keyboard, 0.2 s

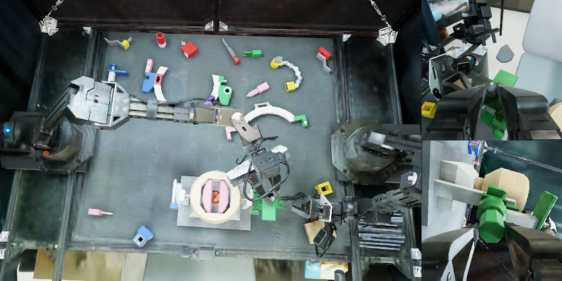R 189 884 77, -100 0 7, -2 -96 -26, 28. L 146 793 76, 41 45 -80, -89 0 -45, 12. Camera 1008, 0 96 27, 100 0 0

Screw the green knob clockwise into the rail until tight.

R> x28 L> x12
